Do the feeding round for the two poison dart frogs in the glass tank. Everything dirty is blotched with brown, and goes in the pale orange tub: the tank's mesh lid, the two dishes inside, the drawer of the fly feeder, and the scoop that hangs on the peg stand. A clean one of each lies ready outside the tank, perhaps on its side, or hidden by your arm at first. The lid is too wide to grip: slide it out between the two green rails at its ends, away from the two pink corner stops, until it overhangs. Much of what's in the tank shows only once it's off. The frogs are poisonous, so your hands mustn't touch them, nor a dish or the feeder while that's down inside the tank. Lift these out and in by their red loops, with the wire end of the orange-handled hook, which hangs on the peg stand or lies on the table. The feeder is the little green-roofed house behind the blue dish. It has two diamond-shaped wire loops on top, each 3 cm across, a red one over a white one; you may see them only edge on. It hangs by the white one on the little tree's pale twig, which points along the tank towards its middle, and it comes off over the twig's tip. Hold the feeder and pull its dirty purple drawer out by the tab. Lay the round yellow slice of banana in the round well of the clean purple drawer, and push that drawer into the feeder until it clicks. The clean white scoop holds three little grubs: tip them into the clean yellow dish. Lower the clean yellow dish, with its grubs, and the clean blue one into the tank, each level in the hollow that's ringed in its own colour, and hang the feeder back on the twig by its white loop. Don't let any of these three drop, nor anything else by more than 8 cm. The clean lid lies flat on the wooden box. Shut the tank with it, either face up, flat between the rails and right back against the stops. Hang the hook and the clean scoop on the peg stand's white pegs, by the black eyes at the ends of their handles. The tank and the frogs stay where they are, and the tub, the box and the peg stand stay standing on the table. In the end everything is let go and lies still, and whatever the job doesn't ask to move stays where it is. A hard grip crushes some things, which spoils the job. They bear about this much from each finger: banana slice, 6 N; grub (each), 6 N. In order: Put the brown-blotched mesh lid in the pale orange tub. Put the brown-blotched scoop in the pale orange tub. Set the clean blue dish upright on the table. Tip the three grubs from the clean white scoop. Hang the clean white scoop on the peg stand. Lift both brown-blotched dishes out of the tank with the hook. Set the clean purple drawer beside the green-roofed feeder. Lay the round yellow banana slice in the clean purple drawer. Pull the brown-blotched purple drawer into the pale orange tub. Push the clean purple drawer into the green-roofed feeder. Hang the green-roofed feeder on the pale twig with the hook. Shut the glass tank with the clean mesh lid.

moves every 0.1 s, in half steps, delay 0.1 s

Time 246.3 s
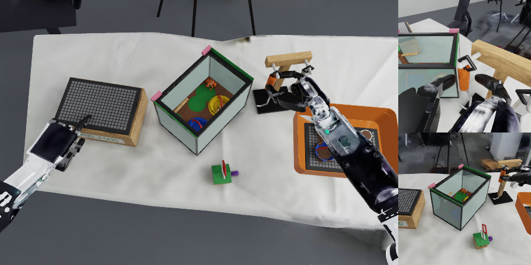C569 R542657347432539562568500574029e586632252 L427677324548564560541423549070e382637237

R496498503
R498498500500498498468
R498498500500498498468
R500498502500500500490
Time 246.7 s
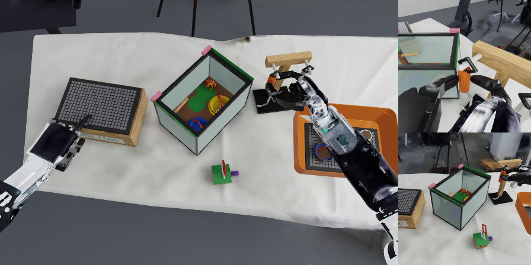C569 R541657347432539562567500574016e585632253 L427677324548564560541423549070e382637237

R500498500500500500490
R500500500500500500490
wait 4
R500492500
R500486500
R500488500
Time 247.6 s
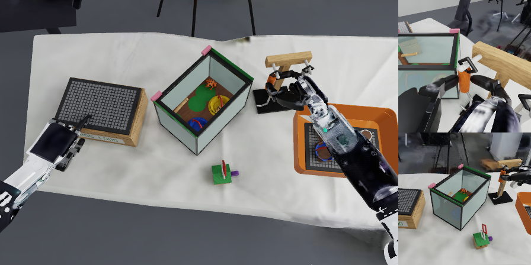C569 R541656347432540562567500574015e585632253 L427677324548564560541423549070e382637237

R502496500
R502496488
R504494475
R505498481
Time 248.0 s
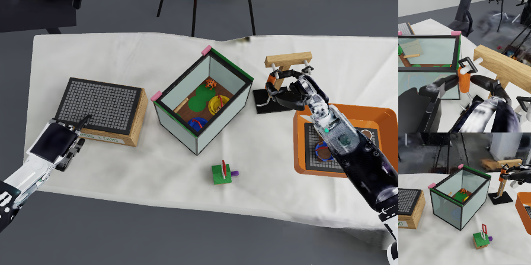C569 R541655346432540562567500574015e586631252 L427677324548564560541423549070e382637237

R506500485
R506498483
R507498481
R506500487
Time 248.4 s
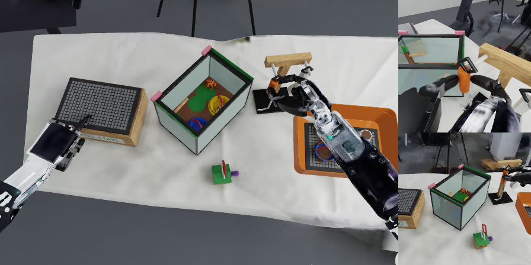C569 R541654342432539562567500574015e589631249 L427677324548564560541423549070e382637237

R504502489
R504500489
R504500489
R506500489
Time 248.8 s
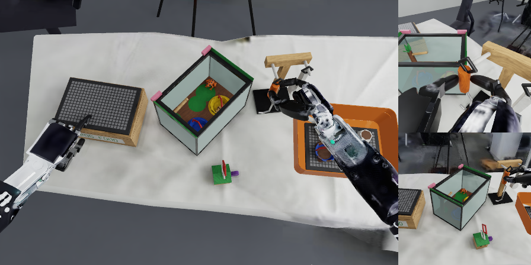C569 R542654340432539562567500574015e590630247 L427677324548564560541423549070e382637237

R504500487
R505500491
R504502497
hold
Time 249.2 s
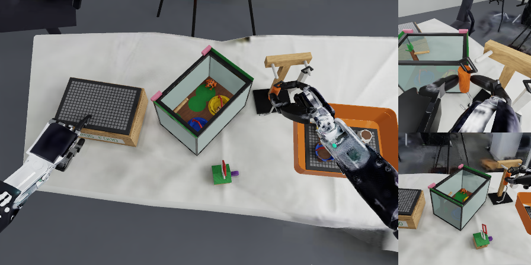C569 R542653338432539562567500574015e591630246 L427677324548564560541423549070e382637237

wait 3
R491492481
R480480462500498500490
R472474447
R472472444500496498490
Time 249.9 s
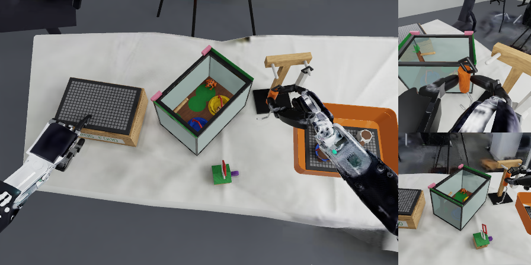C569 R539651333431539561567500575015e593629243 L427677324548564560541423549070e382637237

R472472444
R472472445500496500490
R470472444
R469472442500496500490
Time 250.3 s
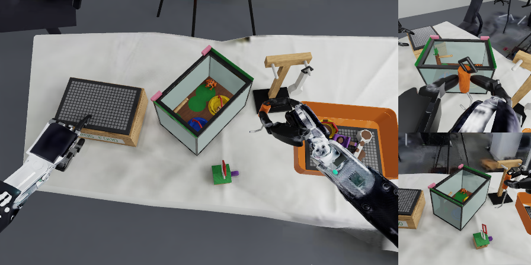C569 R533645322430540559565500576015e596627237 L427677324548564560541423549070e382637237

R469470442
R469470442500496498490
R470472446
R483484466
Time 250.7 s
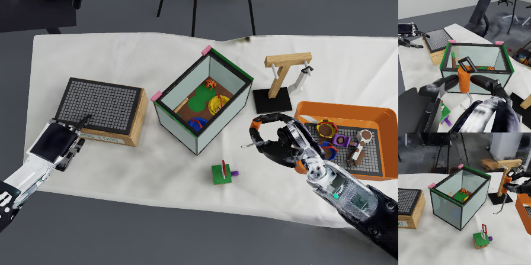C569 R526639310429540558563500578015e598624233 L427677324548564560541423549070e382637237

R484494470500498500490e505480493
R481496466e505476495
R479494467500496498490
R484496474
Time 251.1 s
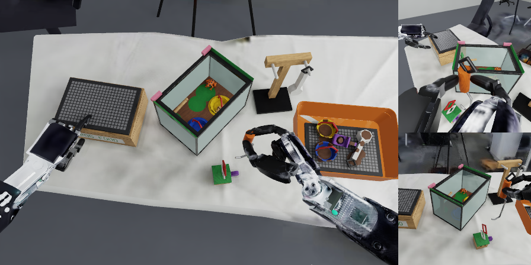C569 R522637304428540557562500578015e599622231 L427677324548564560541423549070e382637237

R489498483
R495508493
R498516498e501486504
R498516498e501484506
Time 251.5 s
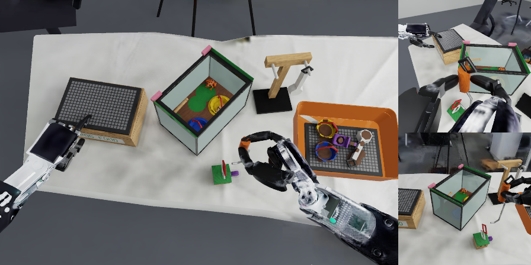C569 R520637301428540556561500579015e600621231 L427677324548564560541423549070e382637237

R500510500
R498510500
R498510500
R498512498
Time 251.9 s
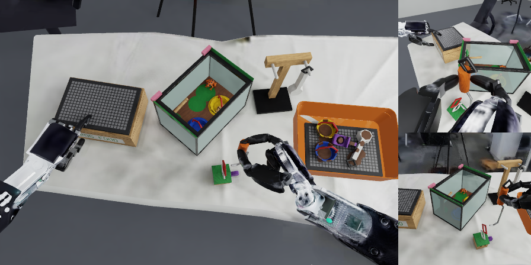C569 R520640301428541556561500579015e600620232 L427677324548564560541423549070e382637237

R498510498
R498506500
Re501492504
Re500490502
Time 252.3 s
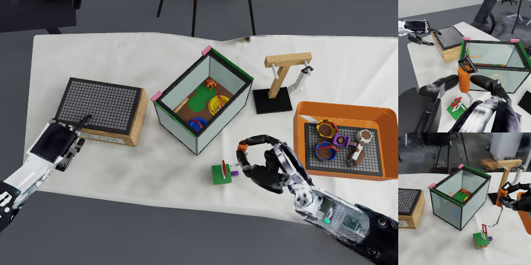C569 R520641301428540556561500579015e599620232 L427677324548564560541423549070e382637237

hold
hold
hold
R495498497502510500490
R489498494502520502490
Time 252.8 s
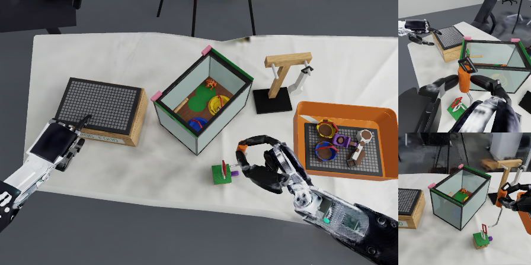C569 R520641301429540558563499578015e599620232 L427677324548564560541423549070e382637237

R476500487501516504490
R470500488499510504490
R468500490
R469500492
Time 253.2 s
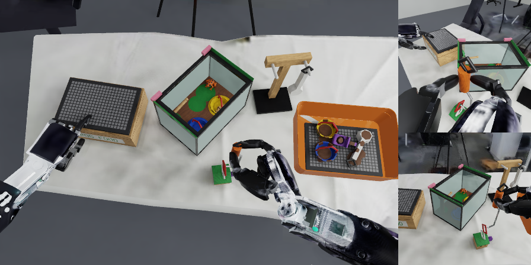C569 R516641299435539566571499570015e597626235 L427677324548564560541423549070e382637237

R481490495
R492476497e492524501
R498470498e493526497
R497472496
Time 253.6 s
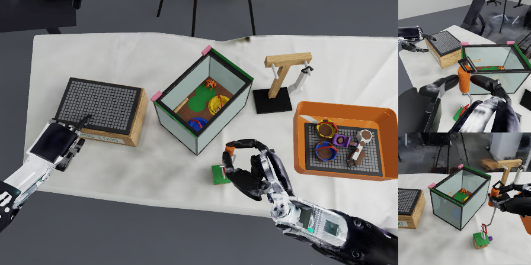C569 R514638299435539565571499571015e595630237 L427677324548564560541423549070e382637237

R498462498
R498450498
R496452499
R502456502504496499490
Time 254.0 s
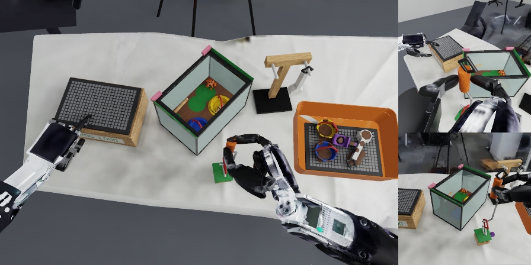C569 R513630299434539564570501571015e594633237 L427677324548564560541423549070e382637237

R502474500
R500490500
hold
hold
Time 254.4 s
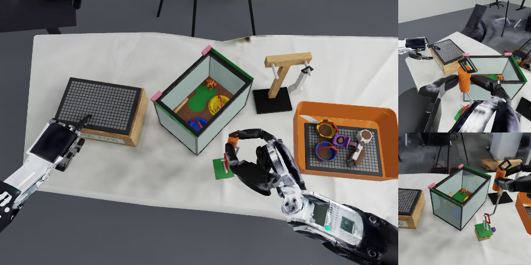C569 R514626299433538564569499572015e595629238 L427677324548564560541423549070e382637237

hold
hold
hold
hold
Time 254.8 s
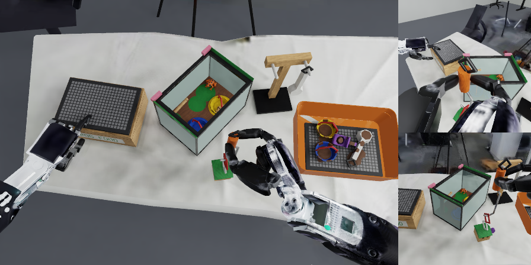C569 R514626299433538564569499572015e595629238 L427677324548564560541423549070e382637237

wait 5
R507476503500492500490
R511452508500482500490
R515426536502476500490e513414506
R513414559502472498490e501404524
